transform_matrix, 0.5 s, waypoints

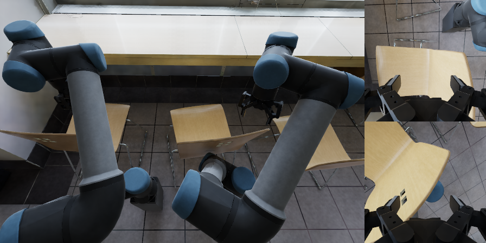R 172 -249 159, -26 -5 -96, -54 -82 18, 85. L 251 465 165, 2 1 -100, -100 3 -2, 85. Camera -192 48 684, 55 -1 -83, 0 -100 1
right matrix: 0.801 -0.539 -0.262 0.172 -0.568 -0.822 -0.045 -0.249 -0.191 0.185 -0.964 0.159; gripper: 0.085
left matrix: -0.031 -0.999 0.019 0.251 -0.999 0.031 0.007 0.465 -0.008 -0.019 -1.000 0.165; gripper: 0.085

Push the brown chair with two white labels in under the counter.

right matrix: 0.801 -0.513 -0.308 0.133 -0.554 -0.831 -0.055 -0.249 -0.228 0.214 -0.950 0.154
left matrix: -0.609 -0.792 0.046 0.191 -0.792 0.610 -0.001 0.612 -0.027 -0.037 -0.999 0.194
